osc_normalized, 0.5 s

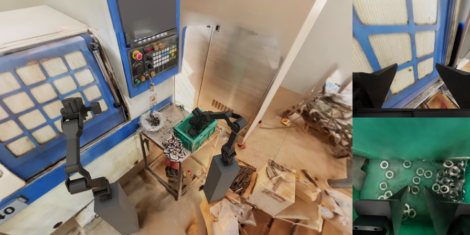R 294 -276 32, 30 17 -94, 51 -86 0, 33. L 357 398 414, 95 -1 -32, -1 -100 1, 86. Camera -464 99 1047, 67 -19 -72, -28 -96 0

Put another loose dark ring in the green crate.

[0.101, 0.046, 0.569, 0.008, -0.004, 0.000, 0.21, 0.000, 0.000, 0.000, 0.000, 0.000, 0.000, -0.99]
